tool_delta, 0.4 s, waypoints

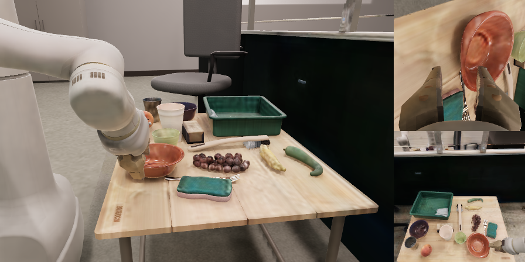R -127 291 606, 10 80 59, 12 -60 79, 49. Camera 361, 0 33 94, 100 0 0

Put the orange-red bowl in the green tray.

R502505542500502500501
